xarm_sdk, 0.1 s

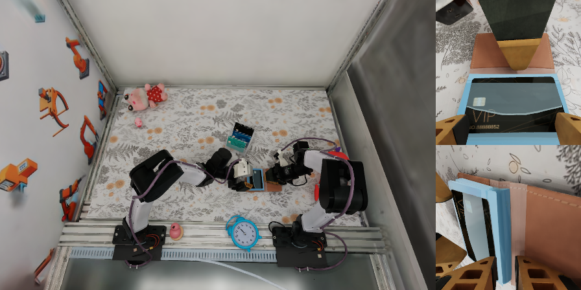R 224 -204 24, -5 70 -72, -2 -72 -70, 14. L 232 -128 32, 2 -88 -47, -100 -2 0, 65. Camera -118 -12 946, 48 2 -87, 2 -100 -1
right.set_servo_cartesian([224.3, -203.7, 24.4, -135.8, 2.8, 1.1])
right.set_gripper_position(127)
left.set_servo_cartesian([232.3, -128.2, 31.7, -179.8, -61.7, -89.3])
left.set_gripper_position(596)

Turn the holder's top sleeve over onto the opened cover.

right.set_servo_cartesian([227.9, -201.0, 27.5, -135.0, 0.7, 1.1])
right.set_gripper_position(116)
left.set_servo_cartesian([229.8, -123.1, 21.6, -181.4, -59.7, -87.8])
left.set_gripper_position(605)
